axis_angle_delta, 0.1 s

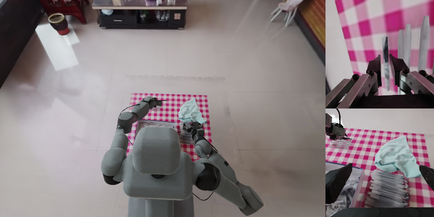R 420 -205 270, 80 13 -58, 15 -99 -2, 100. L 744 86 16, 54 -9 -84, -83 8 -55, 14. Camera -134 -32 1446, 49 3 -87, 5 -100 -1

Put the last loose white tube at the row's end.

left position: 0.0 -0.2 0.0; rotation: -0.69 -0.12 -0.71 0.2; gripper: 1.3
